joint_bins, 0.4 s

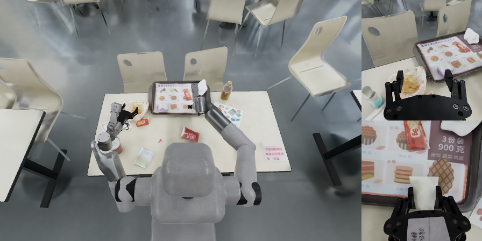R joints 56 16 -59 -71 100 49 -59, 593 -52 65, 51 9 -86, 17 -99 0, 38. L joints 5 14 -29 -126 -4 49 -47, 462 316 243, 92 -28 -26, -28 -96 1, 70. Camera -111 24 1198, 46 1 -89, 2 -100 1

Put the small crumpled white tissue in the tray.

139 105 118 169 110 123 152 0 128 128 128 128 128 128 128 255
